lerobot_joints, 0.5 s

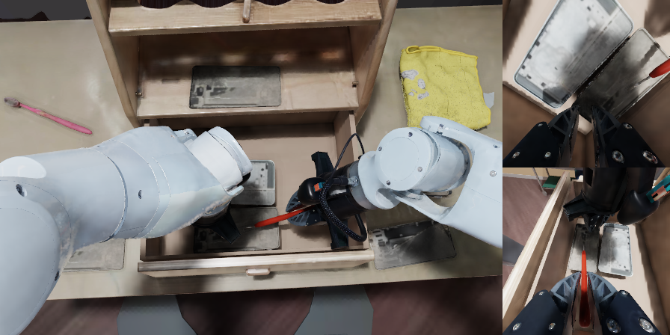R joints 7 -38 -31 -101 50 15 46, 371 -80 123, -11 56 -82, 99 14 -4, 10. L joints -26 -90 64 -92 -135 40 0, 377 73 65, -6 7 -100, -78 -63 0, 19. Camera 234 8 835, 30 -3 -96, -4 -100 2
{"right_j1.pos": 7.0, "right_j2.pos": -38.2, "right_j3.pos": -30.6, "right_j4.pos": -101.1, "right_j5.pos": 50.3, "right_j6.pos": 14.7, "right_j7.pos": 46.2, "right_grip.pos": 12, "left_j1.pos": -25.6, "left_j2.pos": -90.1, "left_j3.pos": 63.6, "left_j4.pos": -92.0, "left_j5.pos": -135.3, "left_j6.pos": 39.6, "left_j7.pos": -0.3, "left_grip.pos": 23}

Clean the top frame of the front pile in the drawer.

{"right_j1.pos": 7.6, "right_j2.pos": -36.6, "right_j3.pos": -32.3, "right_j4.pos": -99.8, "right_j5.pos": 47.4, "right_j6.pos": 13.5, "right_j7.pos": 48.3, "right_grip.pos": 0, "left_j1.pos": -25.2, "left_j2.pos": -90.3, "left_j3.pos": 63.7, "left_j4.pos": -92.2, "left_j5.pos": -135.1, "left_j6.pos": 39.2, "left_j7.pos": -0.1, "left_grip.pos": 22}
